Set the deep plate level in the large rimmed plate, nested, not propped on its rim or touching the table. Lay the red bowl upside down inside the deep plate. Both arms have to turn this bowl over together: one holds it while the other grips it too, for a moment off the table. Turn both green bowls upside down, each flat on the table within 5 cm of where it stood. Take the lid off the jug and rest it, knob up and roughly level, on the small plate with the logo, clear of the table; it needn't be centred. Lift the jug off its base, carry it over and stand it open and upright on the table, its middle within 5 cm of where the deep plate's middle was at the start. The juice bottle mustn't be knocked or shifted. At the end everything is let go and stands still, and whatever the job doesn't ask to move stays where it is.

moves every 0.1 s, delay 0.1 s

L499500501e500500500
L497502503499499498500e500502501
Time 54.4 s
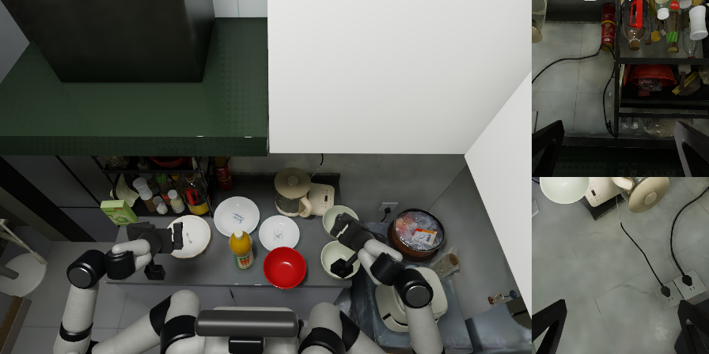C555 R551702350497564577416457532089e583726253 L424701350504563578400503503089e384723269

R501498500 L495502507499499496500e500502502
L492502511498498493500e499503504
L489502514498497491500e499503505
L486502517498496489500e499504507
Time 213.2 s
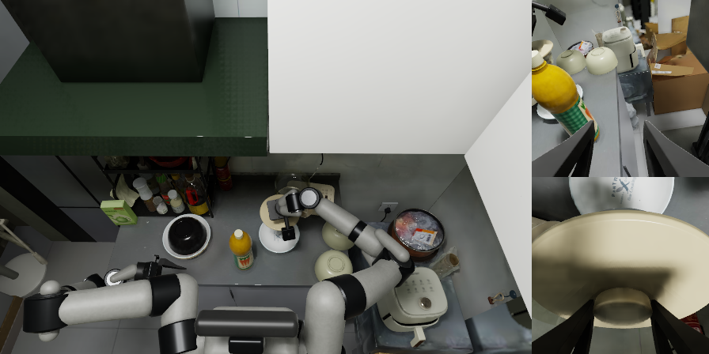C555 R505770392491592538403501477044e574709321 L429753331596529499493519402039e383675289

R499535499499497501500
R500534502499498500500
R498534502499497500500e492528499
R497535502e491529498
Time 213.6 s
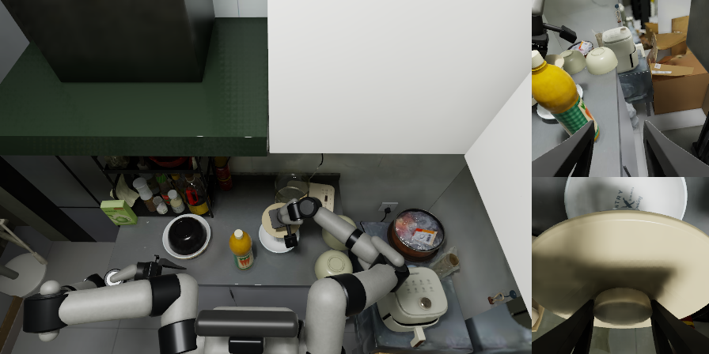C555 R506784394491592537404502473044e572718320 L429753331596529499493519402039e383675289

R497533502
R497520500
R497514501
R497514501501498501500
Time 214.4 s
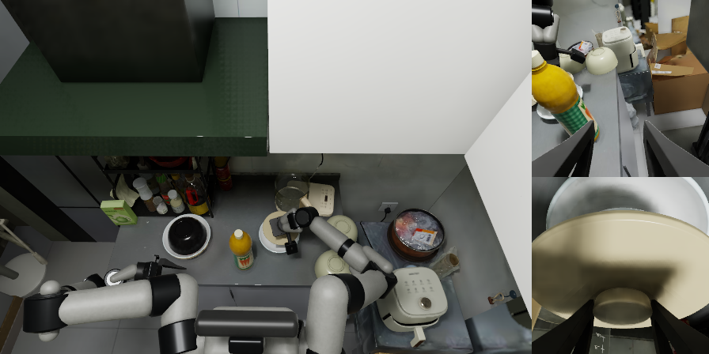C555 R506798394490592537404501472044e569727320 L429753331596529499493519402039e383675289

R496507500
R496508500
R497508500
R497508499
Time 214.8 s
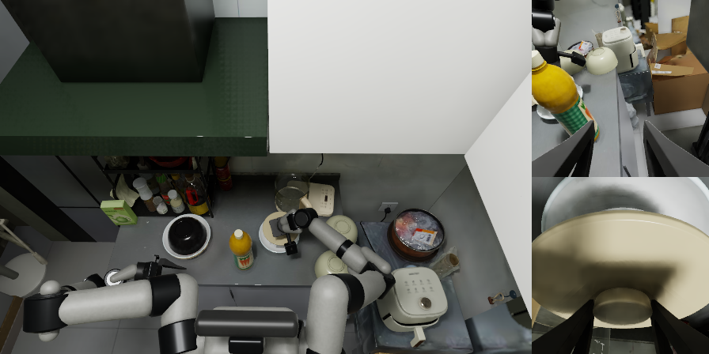C555 R506800394490592537404501472044e568728319 L429753331596529499493519402039e383675289

R498504500
R497501500
R497500500
R497500500
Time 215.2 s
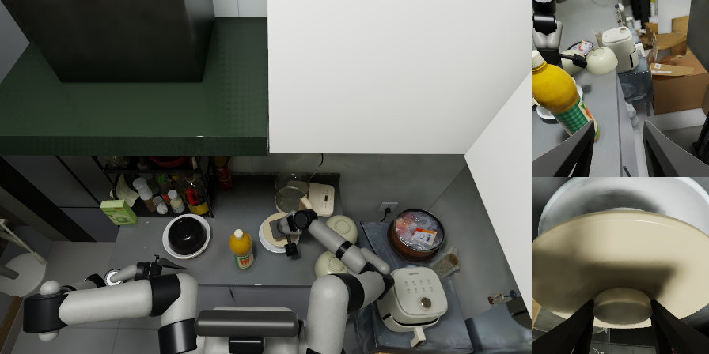C555 R506801394490592537404501472044e568729319 L429753331596529499493519402039e383675289

R497500500
R498500500
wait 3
R498501498
R497502495
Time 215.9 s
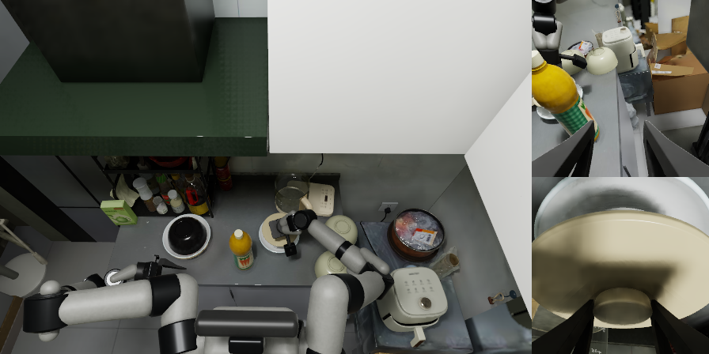C555 R505801394489592537404500472044e568729319 L429753331596529499493519402039e383675289

R498501496
R500503498
R502505500
R502506500
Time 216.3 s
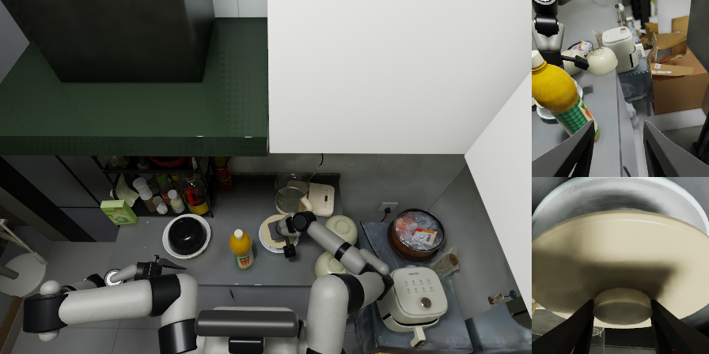C555 R505802393490592537404501472044e568730319 L429753331596529499493519402039e383675289

R499506499
R499507499
R499507500
R500507500
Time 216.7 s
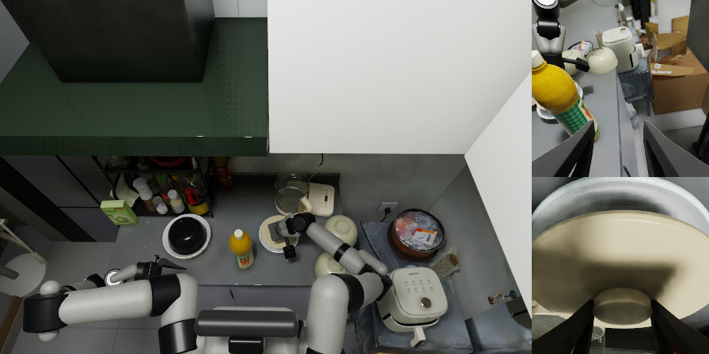C555 R505805393490592537404501472044e567731319 L429753331596529499493519402039e383675289

R500507499
R500507499
R500506500
R500500500
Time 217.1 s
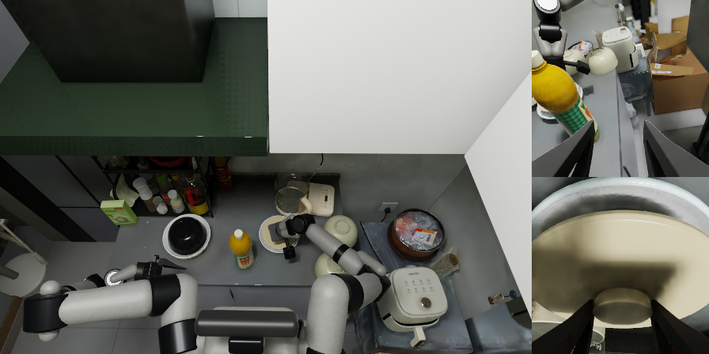C555 R505807394489592538404501472044e566731319 L429753331596529499493519402039e383675289

R500500500
hold
hold
hold
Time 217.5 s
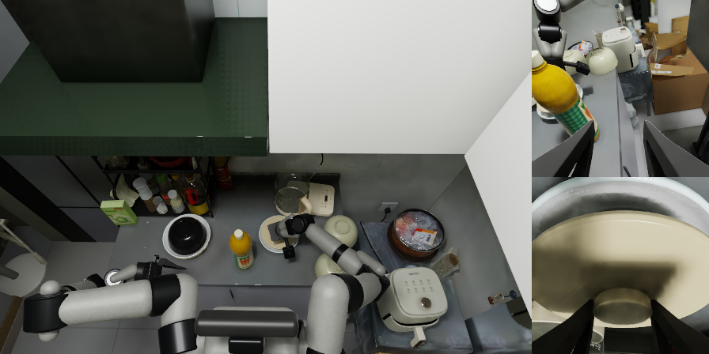C555 R504807394489592538404501472044e566732319 L429753331596529499493519402039e383675289

hold
R501500500500500500520
R501500500500500500520
R501500500500500500512
hold
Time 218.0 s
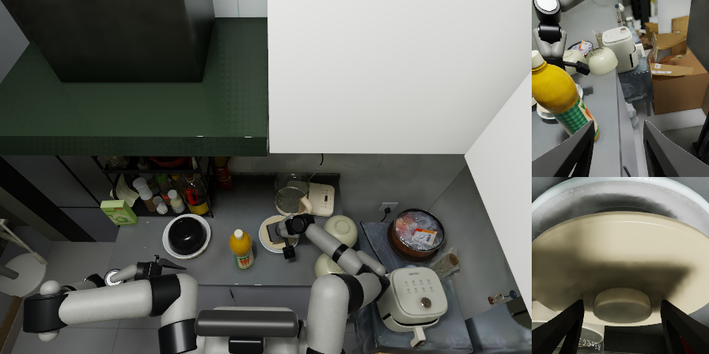C555 R504807394489592538404501472062e566731319 L429753331596529499493519402039e383675289

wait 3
R500489500
R500478500
R501466501499503502500
R505458505498506503500
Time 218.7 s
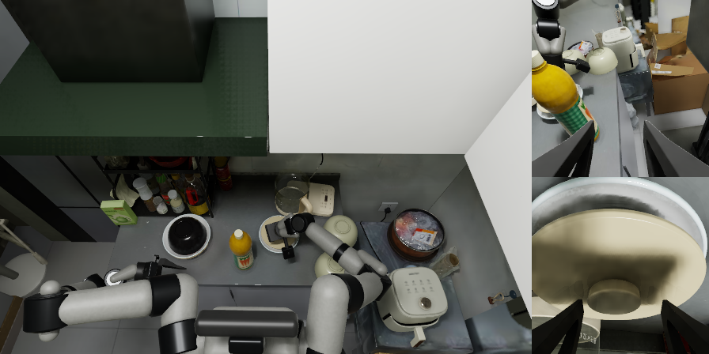C555 R503801393488593536404498473062e568729319 L429753331596529499493519402039e383675289

R508467505494509505494
R509478505492512508494
R510486504491513509488
R512490503490514508488
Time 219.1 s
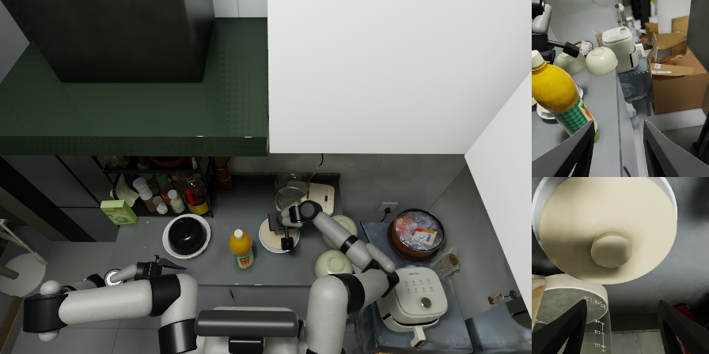C555 R504789394481594528402484488052e571724320 L429753331596529499493519402039e383675289

R510491504490514508489
R509488506491514509495
R510489506491514509500
R510491505491514508500
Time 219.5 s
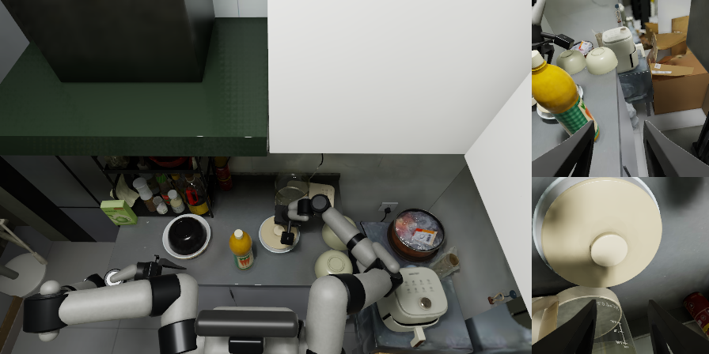C555 R507785395471594517406469513041e573722319 L429753331596529499493519402039e383675289

R510491504491514508500
R509490504491514508500
R510490505491515508500
R509491506491515508500
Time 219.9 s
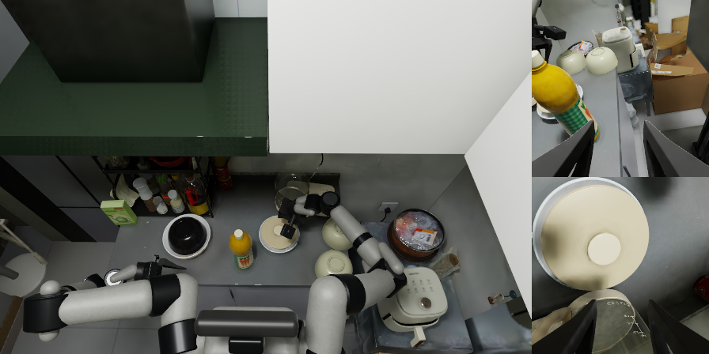C555 R509781396462592512416460535041e574720318 L429753331596529499493519402039e383675289

R508492506491515507500
R508492505491515507500
R507492505491516507500
R507492506491516506500
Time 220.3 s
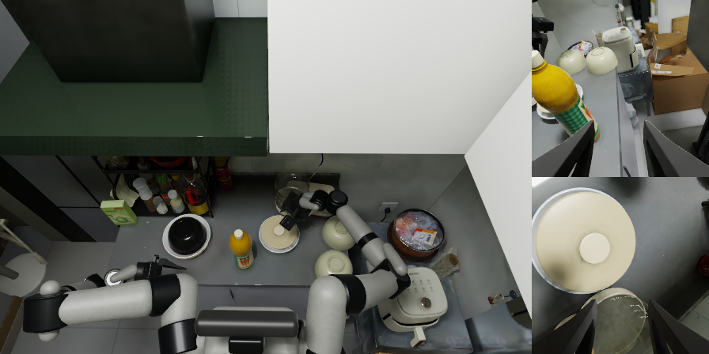C555 R511777399455589510429457555041e576719317 L429753331596529499493519402039e383675289

R505494505491516505500
R502492505492516504500e503504495
R501491506492517504500e503504496
R500493505492517504500
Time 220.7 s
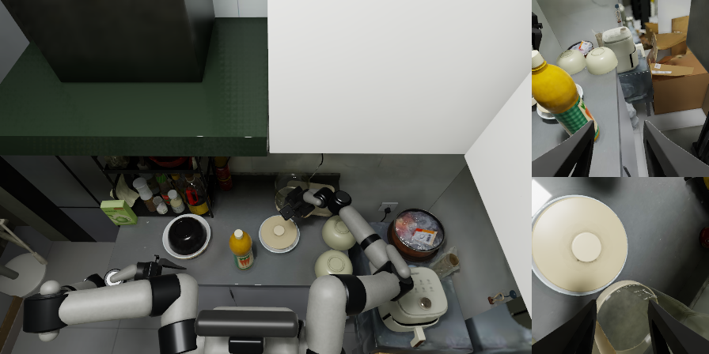C555 R512774402451586512448460576041e577719316 L429753331596529499493519402039e383675289

R501495505492517503500
R500494506492516502500
R499493507492516501500
R497493507492517500500
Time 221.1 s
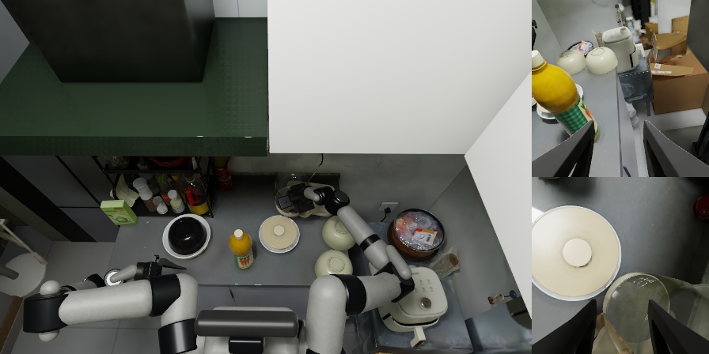C555 R514773405452587514471469591041e577719316 L429753331596529499493519402039e383675289

R493491507493517500500
R490491507494516500500
R490492508494516500500
R491492509494516500500
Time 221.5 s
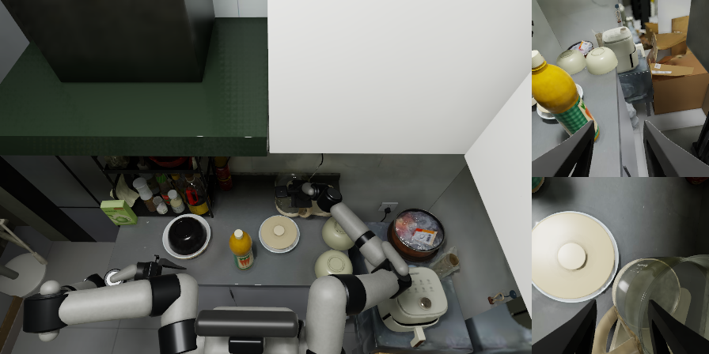C555 R513770408457589517496479598041e575718319 L429753331596529499493519402039e383675289

R490491509494516500500
R490491510494516500500
R491492510493517499500
R492493510493517499500
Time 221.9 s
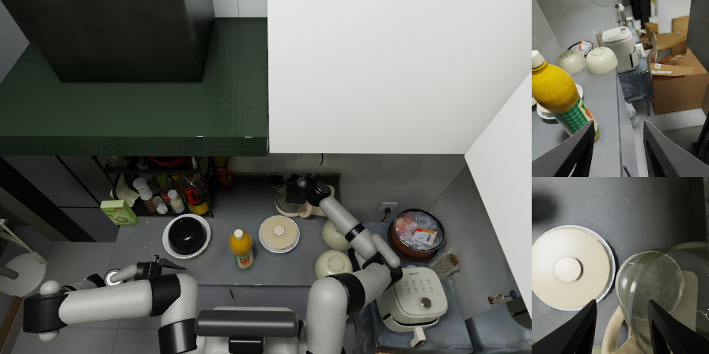C555 R511768412463591518520489597041e570718324 L429753331596529499493519402039e383675289

R493494506497509500500
R494494505497508500500
R496496505496511499500
R494495506496510499500
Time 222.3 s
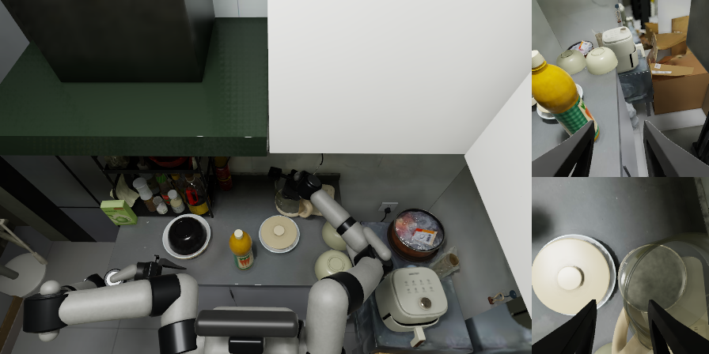C555 R510766415467593518538495593041e564717329 L429753331596529499493519402039e383675289

R492494507497509500500
R495495506496511500500
R495495506496511499500
R496495505498507499500
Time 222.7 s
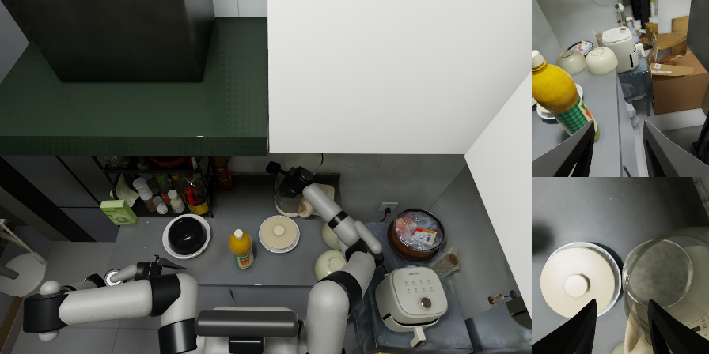C555 R509765416470594516550501587041e559716332 L429753331596529499493519402039e383675289

R497495504
R500499502
hold
hold
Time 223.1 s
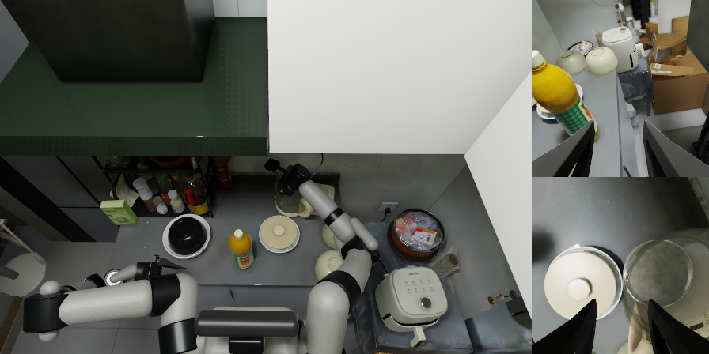C555 R508764417470594516551501586041e557715334 L429753331596529499493519402039e383675289

hold
hold
hold
R500514501
R500527501
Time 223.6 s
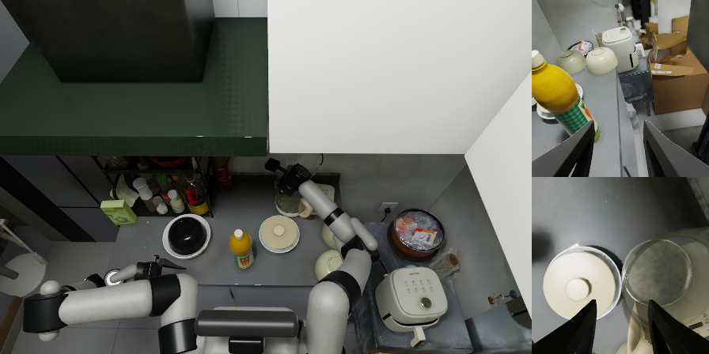C555 R508765418471594518552499585041e557716334 L429753331596529499493519402039e383675289

R499525498
R499523497
R499518501
R498517501
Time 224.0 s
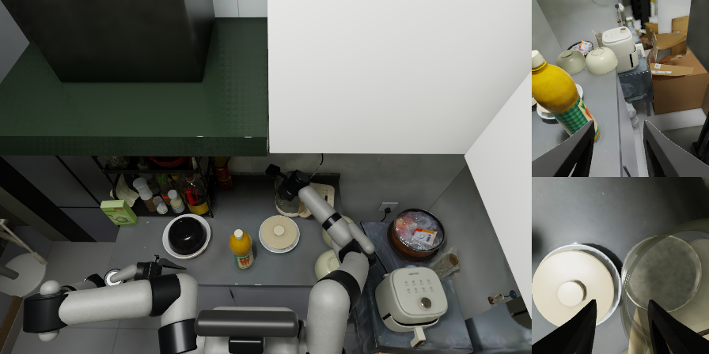C555 R508774418471594518552500586041e556721333 L429753331596529499493519402039e383675289

R499517499
R500512500
R500508501
R499507502
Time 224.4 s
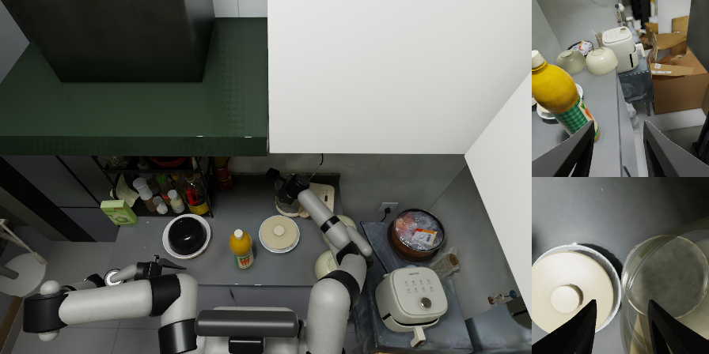C555 R508780417471594517552500586041e555723332 L429753331596529499493519402039e383675289

R499508501
R499508500
R499508500
R500506501
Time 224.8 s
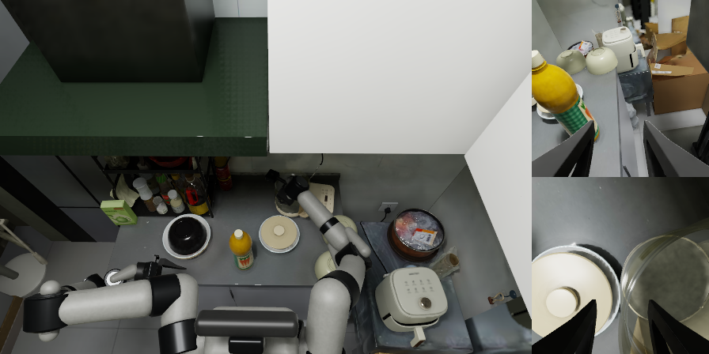C555 R508783417471594517552500586041e554724332 L429753331596529499493519402039e383675289

R500503500
hold
R499500501501500501460
R500500501501500501460
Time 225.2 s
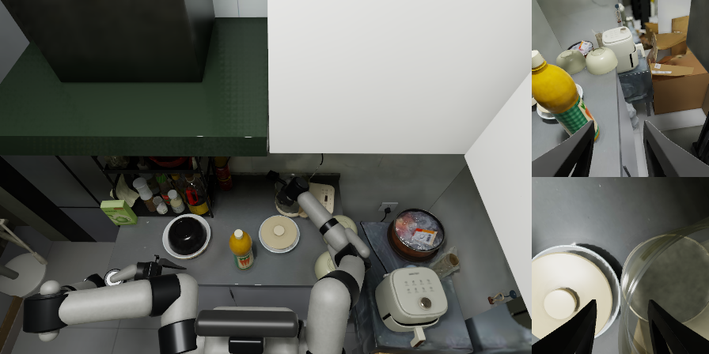C555 R508784417471594517552500585025e554725332 L429753331596529499493519402039e383675289

R499500500500499500476
R500500499500500500492
R499500499500500501494
R500500499500500500494
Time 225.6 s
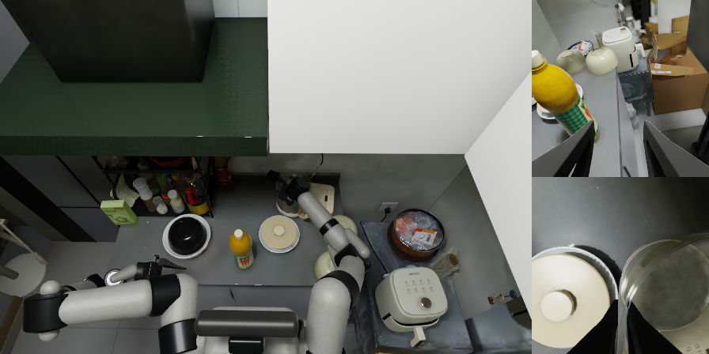C555 R508784418471594518552499586007e554725332 L429753331596529499493519402039e383675289

R499500499500500500494
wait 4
R502496503
R504492505
R506488505
R507481508
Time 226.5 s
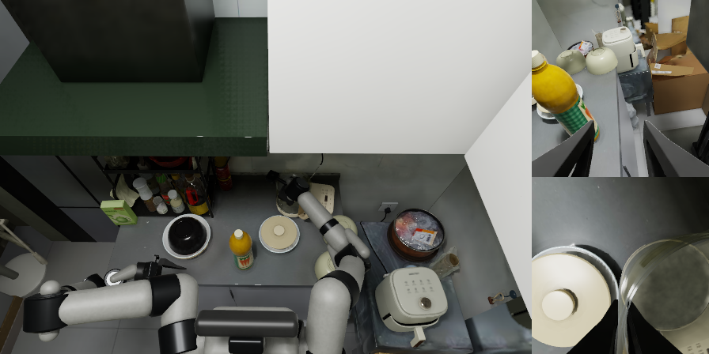C555 R509783417471594516552502586007e555724332 L429753331596529499493519402039e383675289

R507472509
R505463510
R502455512504499500494
R500449515506499499494
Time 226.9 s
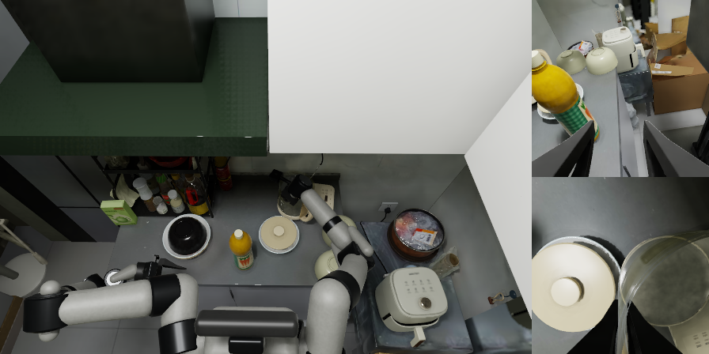C555 R512780414470595509553508585007e556721332 L429753331596529499493519402039e383675289

R498453519508499499494
R497460521509499499494
R498470518508499500494
R498475516507499500494
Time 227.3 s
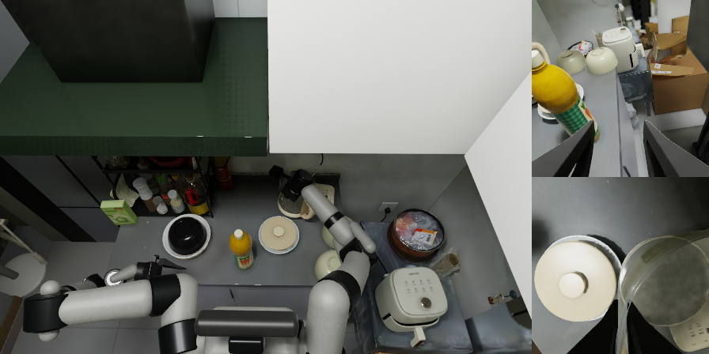C555 R511775415471595511553507585007e557718333 L429753331596529499493519402039e383675289

R498475516507499500494
R498474517508499500494
R499476515507500500494
R499482511506500499494
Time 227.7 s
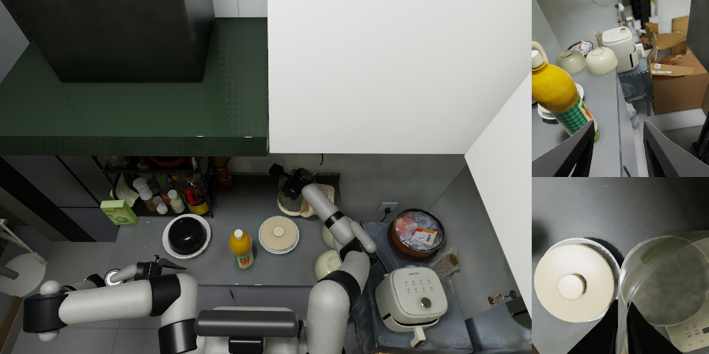C555 R511771418470594514552504585007e557718333 L429753331596529499493519402039e383675289

R500492506
hold
R501502499
R501502499
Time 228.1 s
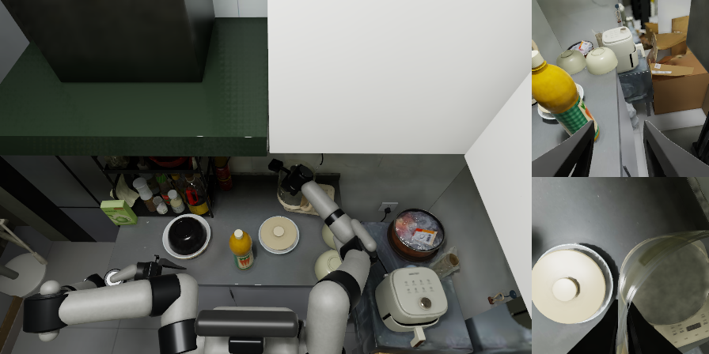C555 R511769419471594517552501585007e557717334 L429753331596529499493519402039e383675289

hold
hold
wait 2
R500492501
R500485501
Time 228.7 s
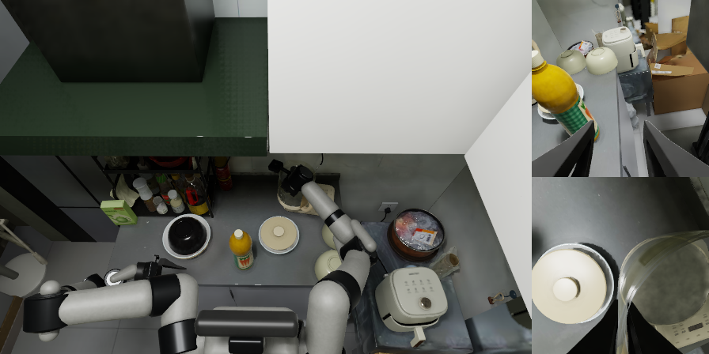C555 R511768419471594516553501585007e557715334 L429753331596529499493519402039e383675289

R492480495500495500494
R484477489500491500494
R476483483500487501494
R473491479499485501494
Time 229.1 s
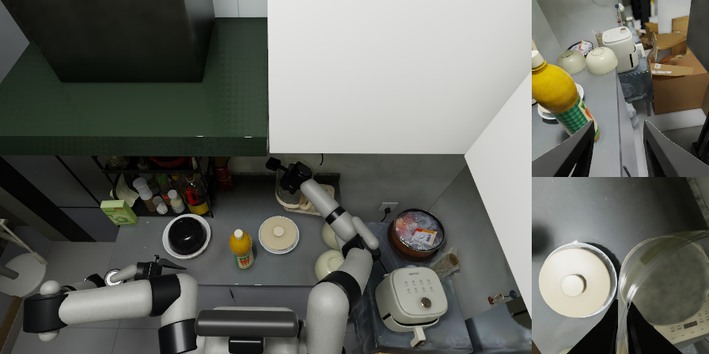C555 R506761416469594515544500590007e558713334 L429753331596529499493519402039e383675289

R476498478499486500494
R479499479499487500494
R481498482499487500494
R482497483499487500494
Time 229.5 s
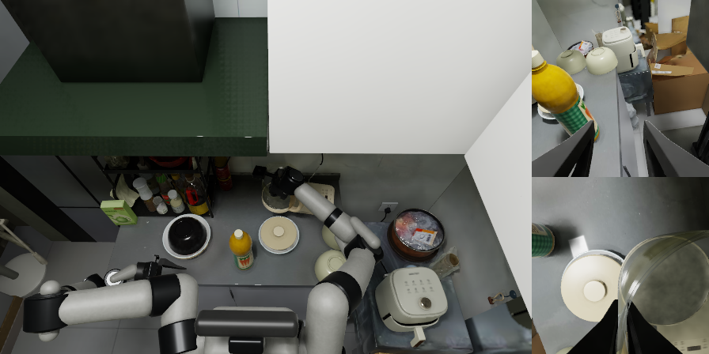C555 R495761407467594507524501597007e559711333 L429753331596529499493519402039e383675289

R482496483500486500494
R482497483500486500494
R485498483499486500494
R488499484499486500494
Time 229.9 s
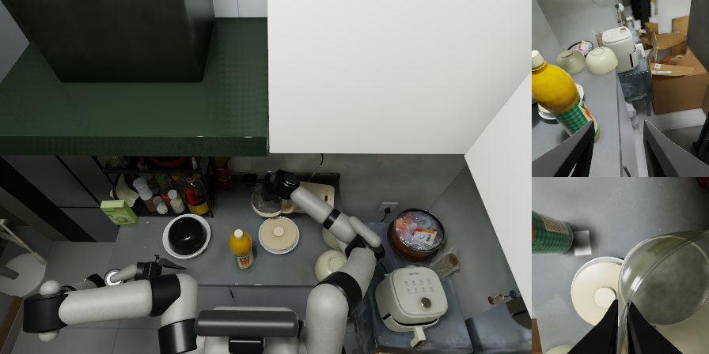C555 R488760401466594500504501600007e559710333 L429753331596529499493519402039e383675289

R489500486499487500494
R489500488499487500494
R487501490500487500494
R485501492500487500494
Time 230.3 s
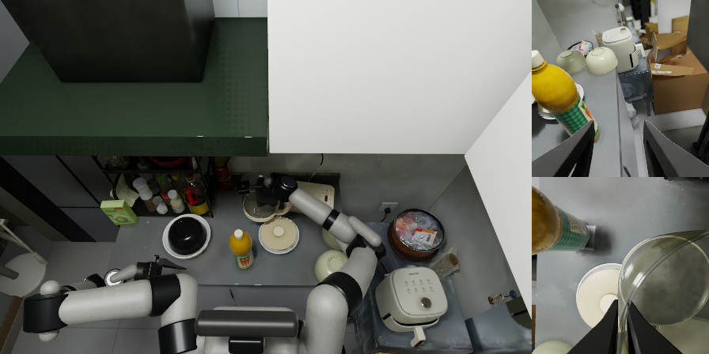C555 R484760396466594495487501599007e559709333 L429753331596529499493519402039e383675289

R483503495499486500494
R480504496499486500494
R478505499499486500494
R476506501498486501494e479495510
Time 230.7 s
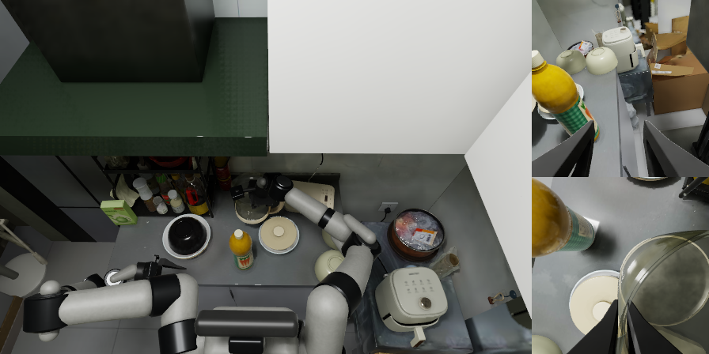C555 R478762396469594489469501595007e554709336 L429753331596529499493519402039e383675289

R475508503498486501494e476495510
R474509504499487501494
R474518502499488501494
R476525500498489501494
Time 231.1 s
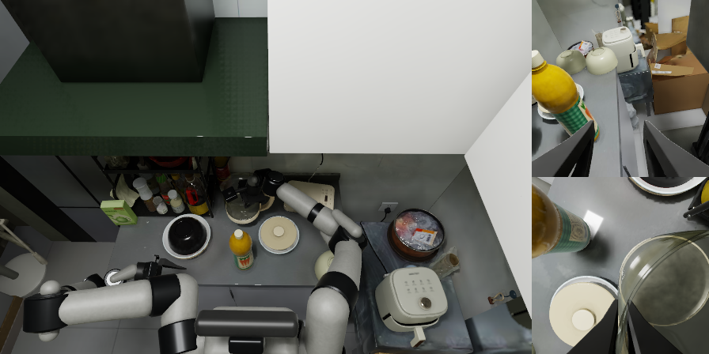C555 R470768400473595485450500587007e545709339 L429753331596529499493519402039e383675289

R484520497497493502494
R491520494496497502494e490503502
R494519496497499502494e492501501
R494518497
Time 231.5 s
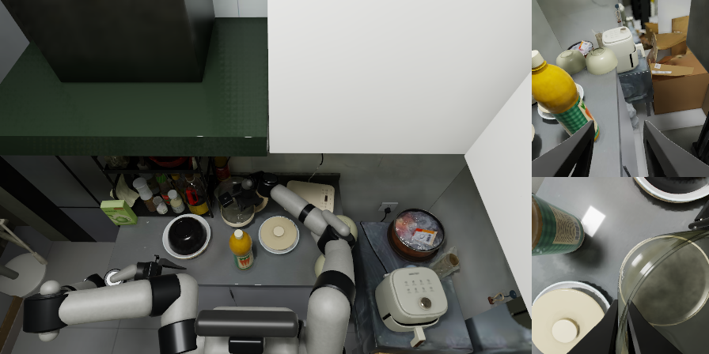C555 R469776401474595483447501585007e541711340 L429753331596529499493519402039e383675289

R492515495
R490511494498498502494
R490509493498499502494
R492509494
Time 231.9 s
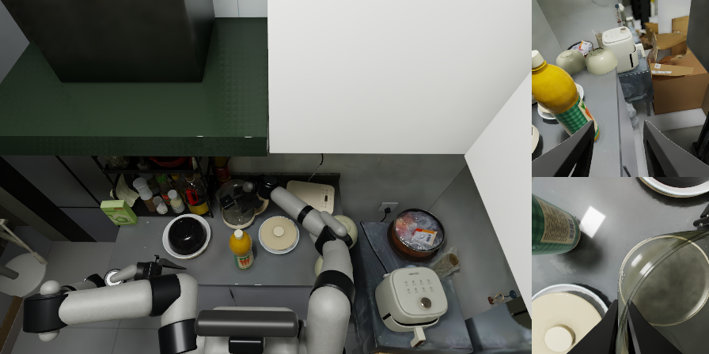C555 R468780400473595482447501585007e539713340 L429753331596529499493519402039e383675289

R494510495
R494511494
R494510493498499502494
R492509493498499502494e494500501
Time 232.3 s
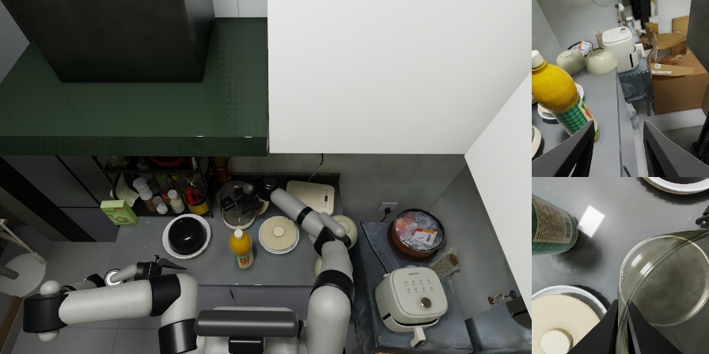C555 R469783401473595483447501585007e538713340 L429753331596529499493519402039e383675289

R492507494498499502494e494499501
R493502495498499502494
R492498495498499502494
R491498495498499502494
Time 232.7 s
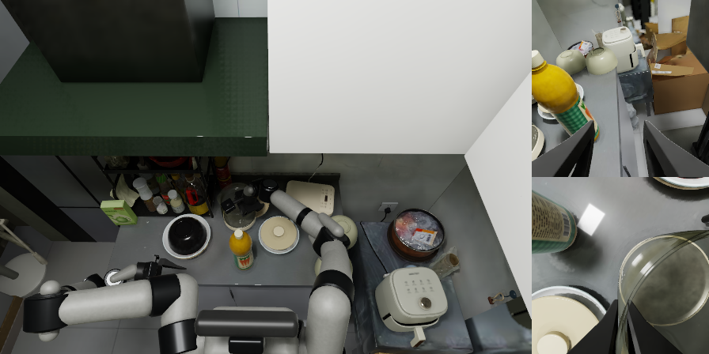C555 R469785400474595483447501585007e538713340 L429753331596529499493519402039e383675289

R492498495498499502494
R492498495
R494499496
R496499498
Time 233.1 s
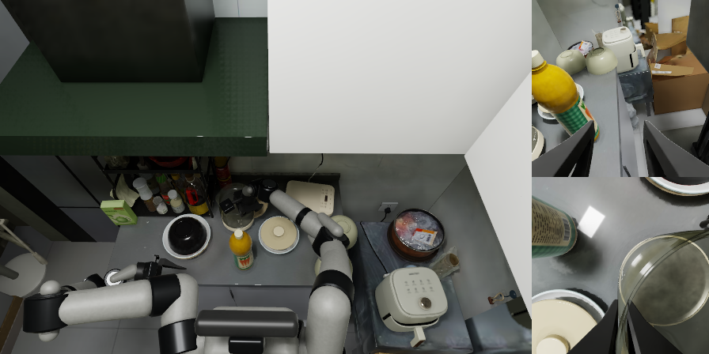C555 R467785400473594482446501584007e537713340 L429753331596529499493519402039e383675289

R499500499
hold
hold
hold
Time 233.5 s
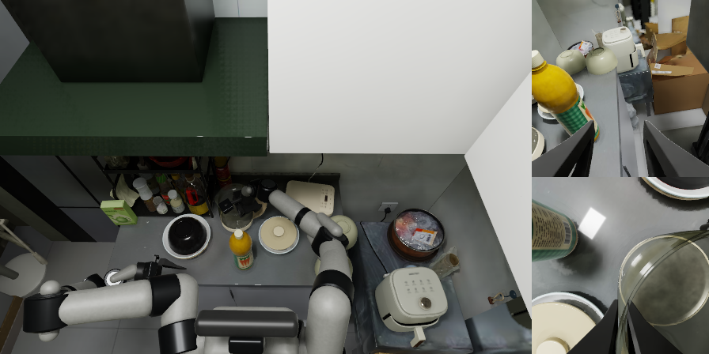C555 R467785399473594481446501584007e537714340 L429753331596529499493519402039e383675289

hold
R500503500
R500506500
R500509499
R499510499
R499510500
